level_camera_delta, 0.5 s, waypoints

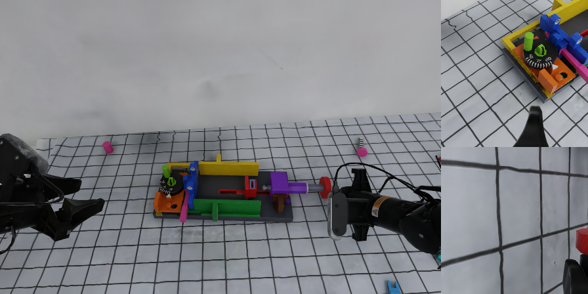R 245 536 345, -24 69 68, 1 -70 71, 13. L -237 371 250, 49 63 61, 78 -1 -62, 59. Camera 577, -3 72 69, 100 4 0

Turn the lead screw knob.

R499484502500502502487 L500500500500500500501
